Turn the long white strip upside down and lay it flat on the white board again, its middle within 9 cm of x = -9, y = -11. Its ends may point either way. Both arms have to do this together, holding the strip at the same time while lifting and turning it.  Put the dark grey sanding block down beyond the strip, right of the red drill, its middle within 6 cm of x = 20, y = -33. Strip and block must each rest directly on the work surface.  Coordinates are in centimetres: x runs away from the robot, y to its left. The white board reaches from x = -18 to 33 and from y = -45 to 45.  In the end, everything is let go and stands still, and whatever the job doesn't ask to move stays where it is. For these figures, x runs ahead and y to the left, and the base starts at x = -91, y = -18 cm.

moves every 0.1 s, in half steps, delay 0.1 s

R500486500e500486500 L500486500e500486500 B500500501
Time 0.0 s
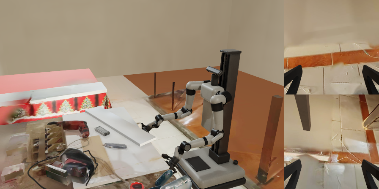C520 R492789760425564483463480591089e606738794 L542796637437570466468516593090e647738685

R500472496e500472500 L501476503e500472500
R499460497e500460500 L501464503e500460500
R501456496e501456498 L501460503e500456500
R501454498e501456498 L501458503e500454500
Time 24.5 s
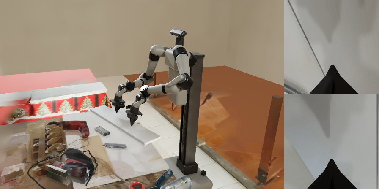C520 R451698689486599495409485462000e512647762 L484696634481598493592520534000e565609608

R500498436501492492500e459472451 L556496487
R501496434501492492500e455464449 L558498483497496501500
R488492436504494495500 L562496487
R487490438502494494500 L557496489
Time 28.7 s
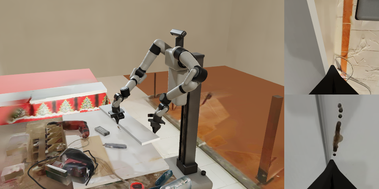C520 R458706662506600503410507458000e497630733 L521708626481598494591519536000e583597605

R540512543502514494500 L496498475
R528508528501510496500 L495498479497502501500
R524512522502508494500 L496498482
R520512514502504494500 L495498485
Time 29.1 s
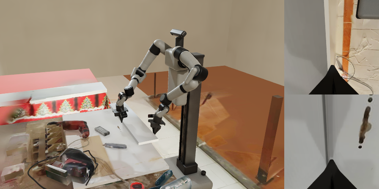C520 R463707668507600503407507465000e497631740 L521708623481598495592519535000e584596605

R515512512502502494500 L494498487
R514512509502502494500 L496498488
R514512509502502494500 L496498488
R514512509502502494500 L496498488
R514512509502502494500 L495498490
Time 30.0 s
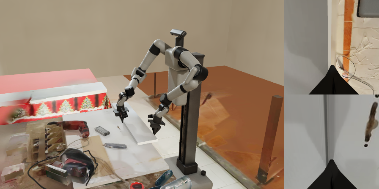C520 R465707669508600503406508466000e497631741 L520708622481598494592520534000e584595605

R507506503
R507506503
R506506502
R506506502
R506506502
R506506502
R498484499500500500500 L503492503499502502500
R489464496499500502500 L511484506499502504500
R487456500494498517500 L515480510497500507500
R483450500487498536500 L519482518497498509500
R488462508483500545500 L522488521497500509500
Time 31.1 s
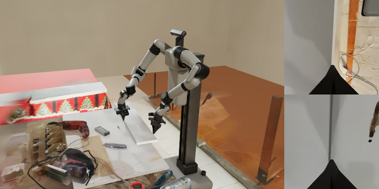C520 R467703670505600501406505466000e496630744 L520703621475596491591527533000e586592605

R489476519486502544500 L528496523499500508500
R492480522486500542514e512508549 L525496524499498508514
R492474521486500544506 L526498529499498508506
R495472537484502543508 L517500545498500512508
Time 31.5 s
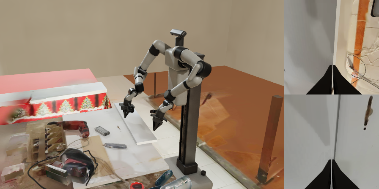C520 R469699674479598492408478466004e499632755 L521699623465593487587537532005e588590606

R500474551484500543500 L508500552496500516500
R503484567488502538519 L498502563497500518520
R501486571490502533516 L491504569497500518517
R499484570491502531509 L488506572498500516509
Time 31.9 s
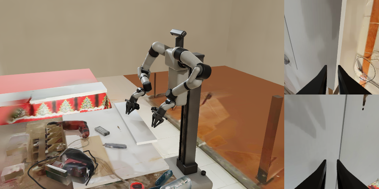C520 R473697684457589484417454469019e506635769 L519696630451585481580552529020e588594606

R494486545494500521500 L499510555502502507500
R499488542492500521517 L498510552501502509516
R498478546490498528517 L493504553496500516516
R505484568491500531510 L491506571499500519509
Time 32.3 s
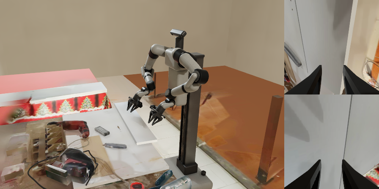C520 R476695695446582480423442473034e514635781 L514694637441577476573563526035e585603606

R498492546494500521500 L501510556504500508500
R505488538494500523512 L503512548501500509513
R509478540488500532512 L498508546496500516513e522574521
R522490555489500530507 L502516558500502517507
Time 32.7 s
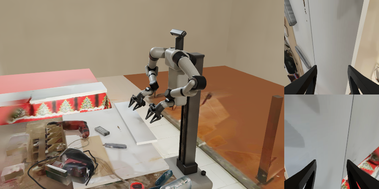C520 R479695705437574477430433475044e522634790 L511692643433570474566572523045e583611608

R530506556491500531509 L511528557500500517508
R535510549489498534509 L510532547496500522508
R528510534491498524505e537500520 L516536538497500514505
R513528516492500523500 L528562534500500511500
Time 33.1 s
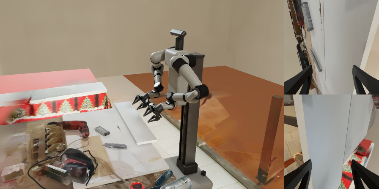C520 R487697716423558472446418481058e535633799 L508693651420552470549585517059e591629615

R491534501490500533500 L518572521498500518500
R493528495491500524500 L530570522502500507500
R485520488490500522500e550544485 L526562529504500506500e562554563
R459508483486500531500e575556476 L501552515499500515500e566560582
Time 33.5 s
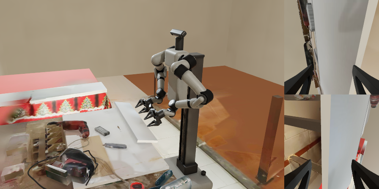C520 R490705719417548470455412483058e541638798 L507699651414539467537592512059e600640623

R470504489492500523500 L502538511501498509500
R488500485493500512500 L500526517506498502500
R468486484496498518500e528524483 L490512511505500504500
R452478486496498522500e529528479 L483510505502500505500e520524539
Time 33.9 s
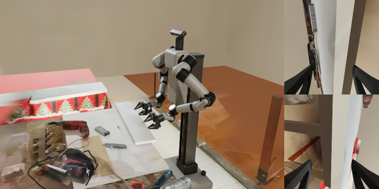C520 R487709717413538468463408488058e551645795 L506704651411530467529595509059e608647634

R474486490495500513500 L493508506e526520539
R485494490497500509500 L506520517507500498500
R476488491498500512500 L502516518506500500500
R467480490496498516500e528520481 L493510506503500503500
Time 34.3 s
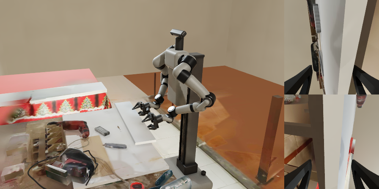C520 R483708715411532467470405490058e557649792 L502704650409525466524597508059e610650639

R463476491496498518500e536522479 L492510505503500503500e519520541
R475488493498500512500 L490506505503500503500e522522549
R485492488497500509500 L500514511
R482488496500500511500 L507516522507500498500
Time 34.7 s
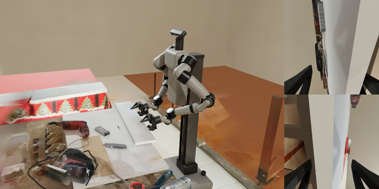C520 R479707714410526466475404492058e561651789 L499703647408520465520598505060e611653644

R480480497500498511500e507508492 L505512515
R480480497500498511500e506506496 L506512513
R485484499499500508500 L508512512
R489486496 L508512514506500496500
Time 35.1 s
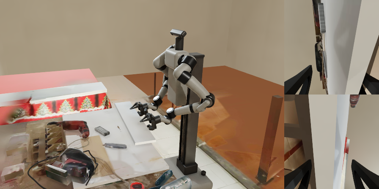C520 R478707714409525467477403492058e562652788 L499703648408520466519598506060e612653645

R487488500 L508514514506500496500
R490492498 L507512509
R494494500 L504508508
R496498499 L502506505
